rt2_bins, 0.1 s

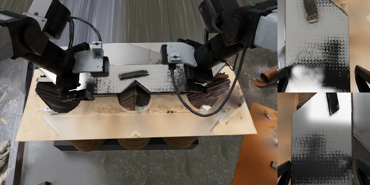R 347 -118 114, 11 45 -88, 99 5 14, 98. L 334 120 108, 13 -44 -89, -99 -3 -13, 98. Camera 48 7 562, 48 -3 -88, -2 -100 3

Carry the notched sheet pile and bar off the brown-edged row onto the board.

0 128 128 128 128 128 128 0 128 128 128 128 128 128 0
